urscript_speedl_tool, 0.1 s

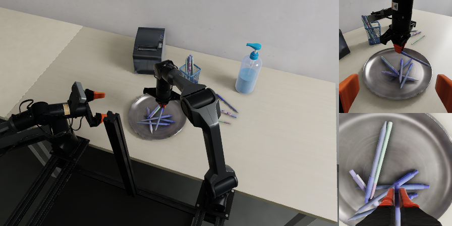R -26 935 745, -3 100 6, 97 4 -24, 8. L -239 826 654, 86 31 41, 42 3 -91, 99. Camera 1019, 0 80 60, 100 0 0

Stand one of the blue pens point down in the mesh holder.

speedl(in_tool([-0.004, 0.002, -0.001, 0.00, 0.00, 0.00]), a=5) # right
rq_move(255) # right
speedl(in_tool([0.000, 0.000, 0.000, 0.00, 0.00, 0.00]), a=5) # left
rq_move(0) # left
